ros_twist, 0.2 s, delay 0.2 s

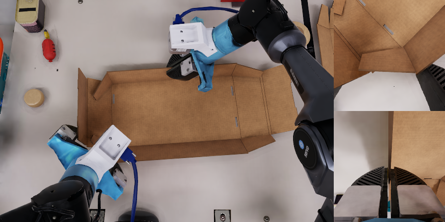R 399 -38 203, -7 62 -78, -100 -8 3, 3. L 210 134 204, 46 8 -89, -61 -70 -38, 95. Camera 122 -29 834, 27 1 -96, 0 -100 -1

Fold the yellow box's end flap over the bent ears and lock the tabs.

right_twist: {linear: {x: 0.002, y: 0.000, z: -0.001}, angular: {x: 0.00, y: 0.00, z: 0.00}}
right_gripper: {position: 0.000}
left_twist: {linear: {x: 0.099, y: 0.002, z: 0.011}, angular: {x: -0.42, y: 0.35, z: 0.02}}
left_gripper: {position: 0.096}
